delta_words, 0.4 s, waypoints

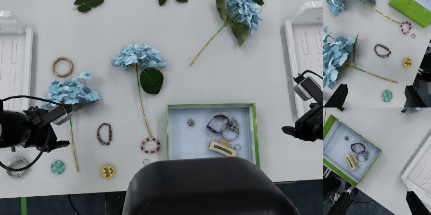R 346 790 116, -25 95 21, 78 7 62, 87. L -287 879 102, 46 88 11, 49 -14 -86, 88. Camera 1055, 0 98 18, 100 0 0

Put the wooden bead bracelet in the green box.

R right 0 open 1 L right 90 down 132 near 5 tipaway 1 cw 3 tipleft 15
